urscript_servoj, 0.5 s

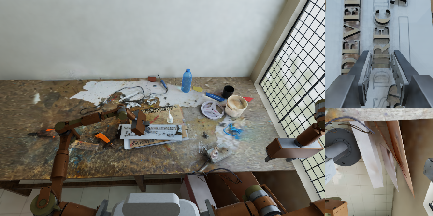R joints 65 5 -9 -115 136 124 64, 196 -532 333, -1 2 -100, -1 -100 -2, 84. L joints 6 65 -16 -85 -100 63 23, 526 76 43, -4 -51 -86, -100 3 3, 16. Camera -85 -40 1053, 63 1 -78, 0 -100 -2
servoj([1.1290, 0.0836, -0.1622, -2.0003, 2.3698, 2.1673, 1.1119]) # right
rq_move(1) # right
servoj([0.1117, 1.1374, -0.2848, -1.4821, -1.7509, 1.0968, 0.3976]) # left
rq_move(205) # left

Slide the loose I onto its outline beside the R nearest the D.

servoj([0.1186, 1.1372, -0.2835, -1.4845, -1.7478, 1.0929, 0.3980]) # left
rq_move(208) # left
